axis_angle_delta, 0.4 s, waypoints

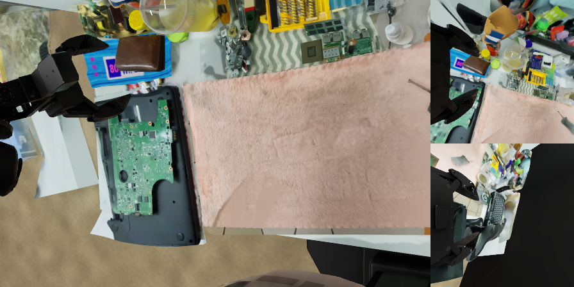R 379 -442 251, 76 32 -57, 39 -92 0, 92. L 346 427 147, 22 -19 -96, -92 -37 -14, 92. Camera 314 -186 849, -12 51 -85, -2 -86 -51

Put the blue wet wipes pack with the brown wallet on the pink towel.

left position: 2.7 3.3 -4.0; rotation: 0.51 0.42 -0.75 25.5
